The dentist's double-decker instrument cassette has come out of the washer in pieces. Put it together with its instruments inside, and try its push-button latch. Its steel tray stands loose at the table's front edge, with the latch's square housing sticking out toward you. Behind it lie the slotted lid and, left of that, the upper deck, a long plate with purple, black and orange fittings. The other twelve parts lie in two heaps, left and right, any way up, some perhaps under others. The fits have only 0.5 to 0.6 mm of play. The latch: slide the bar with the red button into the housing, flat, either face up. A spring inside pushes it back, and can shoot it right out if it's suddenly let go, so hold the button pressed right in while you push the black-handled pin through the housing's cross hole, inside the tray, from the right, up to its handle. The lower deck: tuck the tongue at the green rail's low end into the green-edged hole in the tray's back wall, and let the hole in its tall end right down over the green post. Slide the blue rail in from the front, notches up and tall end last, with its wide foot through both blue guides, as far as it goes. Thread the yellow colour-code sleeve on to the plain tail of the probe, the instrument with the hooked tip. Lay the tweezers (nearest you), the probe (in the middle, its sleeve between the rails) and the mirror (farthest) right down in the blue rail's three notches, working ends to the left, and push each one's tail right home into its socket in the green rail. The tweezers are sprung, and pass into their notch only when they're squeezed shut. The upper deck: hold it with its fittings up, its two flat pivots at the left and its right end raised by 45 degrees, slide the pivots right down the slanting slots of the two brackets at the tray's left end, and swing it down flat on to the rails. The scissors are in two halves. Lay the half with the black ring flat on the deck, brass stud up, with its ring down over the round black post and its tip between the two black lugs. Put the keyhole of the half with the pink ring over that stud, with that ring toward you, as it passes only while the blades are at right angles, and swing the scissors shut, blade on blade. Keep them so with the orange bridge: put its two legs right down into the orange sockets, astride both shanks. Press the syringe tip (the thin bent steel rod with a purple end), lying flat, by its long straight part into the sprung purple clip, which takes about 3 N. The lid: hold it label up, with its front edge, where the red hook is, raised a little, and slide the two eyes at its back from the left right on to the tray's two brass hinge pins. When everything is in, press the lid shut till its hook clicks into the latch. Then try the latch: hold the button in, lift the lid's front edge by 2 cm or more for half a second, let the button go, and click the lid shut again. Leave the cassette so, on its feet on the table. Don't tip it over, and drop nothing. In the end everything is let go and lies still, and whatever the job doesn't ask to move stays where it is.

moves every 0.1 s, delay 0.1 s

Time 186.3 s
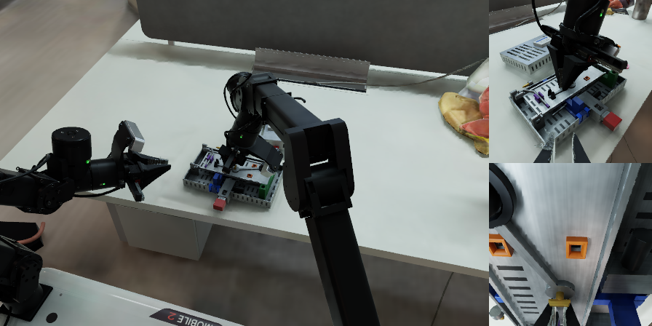C545 R491666415468594512467501406006 L463646398585526546548501412013

hold
hold
R500500500500500500514
R500500500500500500512
R500500500500500500509
hold
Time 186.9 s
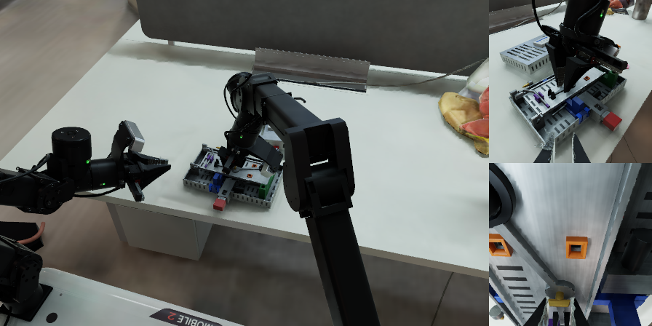C545 R491666415468594512467501406017 L463646398585526546548501412013

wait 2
R504491499
R507481498
R516475494504490498500
R523473491508480495500
R528485489512468492500
